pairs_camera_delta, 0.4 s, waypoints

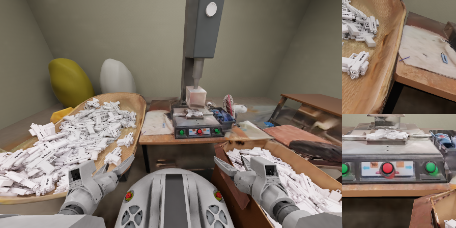R 274 212 499, -2 -11 99, 100 -1 2, 119. L -241 222 495, 0 -10 100, 95 -32 -3, 119. Base. Camera 581, 1 -87 -49

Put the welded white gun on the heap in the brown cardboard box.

R: position x=+0 y=+0 z=+0 grip=-1 | L: position x=+0 y=+0 z=+0 | base forward=+20 left=+2 turn_left=-0.2
